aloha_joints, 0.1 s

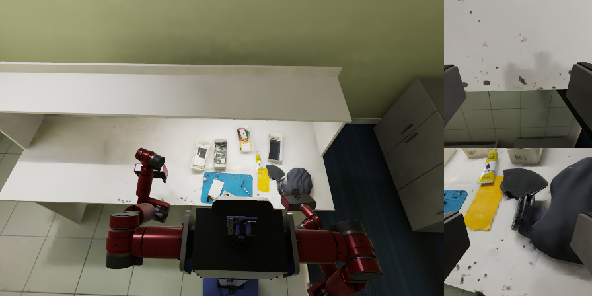R joints 78 -92 58 120 -19 -59 -154, 339 -298 98, 76 23 -61, 15 -97 -19, 78. L joints -114 -90 106 -116 -11 139 -23, 379 426 134, 0 -2 -100, 0 -100 2, 78. Camera -160 43 1329, 53 2 -85, 3 -100 -1
[-1.995, -1.575, 1.852, -2.020, -0.190, 2.419, -0.401, 1.00, 1.355, -1.614, 1.007, 2.094, -0.336, -1.027, -2.694, 1.00]

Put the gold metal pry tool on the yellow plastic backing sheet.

[-1.995, -1.575, 1.852, -2.020, -0.190, 2.419, -0.401, 1.00, 1.443, -1.615, 0.939, 2.100, -0.252, -1.159, -2.691, 1.00]
